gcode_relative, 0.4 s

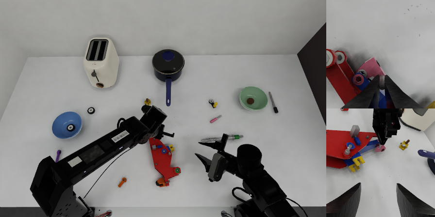R 222 -130 128, 51 74 -44, 82 -28 49, 42. L 324 31 61, 36 -21 -91, -33 -94 9, 5. Camera 56 -1 805, 44 1 -90, 0 -100 -1

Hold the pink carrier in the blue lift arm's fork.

T1 G91 G1 X0.0 Y0.0 Z0.0 A0.0 B0.0 C0.0 S42.4
T2 G91 G1 X-0.1 Y-0.5 Z0.1 A0.0 B0.0 C0.0 S0.0
